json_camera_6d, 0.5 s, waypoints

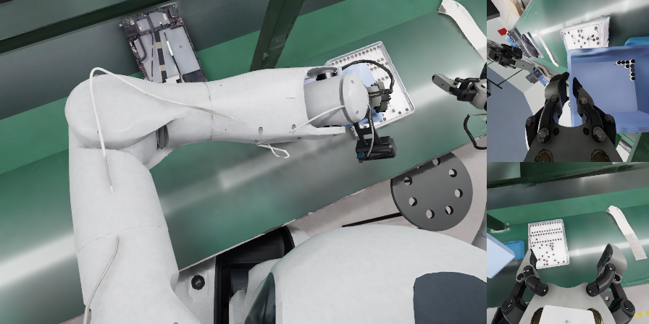R 468 -202 738, -28 -70 66, 96 -24 15, 121. L 277 -136 722, 59 -18 78, -78 11 62, 5. Camera 854, 11 -16 -98
{"right": {"position": [0.468, -0.202, 0.738], "rotation": [-0.058, -0.674, -0.737, 0.958, -0.244, 0.149], "gripper": 0.121}, "left": {"position": [0.277, -0.136, 0.722], "rotation": [0.195, 0.978, 0.072, -0.780, 0.111, 0.615], "gripper": 0.005}}

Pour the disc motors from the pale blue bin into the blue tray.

{"right": {"position": [0.468, -0.202, 0.738], "rotation": [-0.058, -0.674, -0.736, 0.958, -0.244, 0.149], "gripper": 0.121}, "left": {"position": [0.273, -0.146, 0.736], "rotation": [0.045, 0.942, 0.332, -0.700, -0.208, 0.683], "gripper": 0.000}}
